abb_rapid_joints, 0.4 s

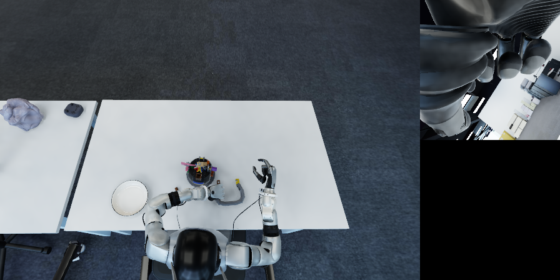R joints 0 -49 -4 -13 15 3 -10, 353 -216 273, 50 84 19, 66 -52 54, 30, tips -40 73 130, -38 116 129, -32 75 77, -47 78 73, -57 81 60. L joints -44 24 -69 6 56 -14 -20, 260 -60 38, -1 0 -100, 20 -98 0, 19, tips 14 79 130, 12 112 129, 14 81 76, 29 84 75, 42 84 66. Camera -6 -28 1121, 48 2 -88, 8 -100 2
T_ROB_R: MoveAbsJ [0.1,-49.1,-3.7,-12.7,15.2,3.1,-10.1], vmax, fine, tool0;
T_ROB_R: g_MoveTo 29.9;
T_ROB_R: Set_thumb [-39.6,72.9,129.8];
T_ROB_R: Set_index [-37.9,115.9,129.4];
T_ROB_R: Set_middle [-32.5,75.4,77.3];
T_ROB_R: Set_ring [-47.1,77.8,72.9];
T_ROB_R: Set_little [-57.0,80.7,59.9];
T_ROB_L: MoveAbsJ [-44.2,23.9,-69.5,6.5,55.7,-13.9,-19.6], vmax, fine, tool0;
T_ROB_L: g_MoveTo 19.4;
T_ROB_L: Set_thumb [14.0,79.3,130.3];
T_ROB_L: Set_index [11.8,112.3,128.9];
T_ROB_L: Set_middle [13.9,81.3,76.4];
T_ROB_L: Set_ring [29.1,83.8,74.7];
T_ROB_L: Set_little [42.4,84.4,66.2];

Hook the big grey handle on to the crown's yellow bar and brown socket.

T_ROB_R: g_MoveTo 33.7;
T_ROB_R: Set_thumb [-39.7,73.2,129.6];
T_ROB_R: Set_index [-37.9,115.5,129.3];
T_ROB_R: Set_middle [-32.5,75.4,77.4];
T_ROB_L: MoveAbsJ [-45.8,27.8,-66.0,7.2,47.2,-20.5,-17.6], vmax, fine, tool0;
T_ROB_L: g_MoveTo 0.0;
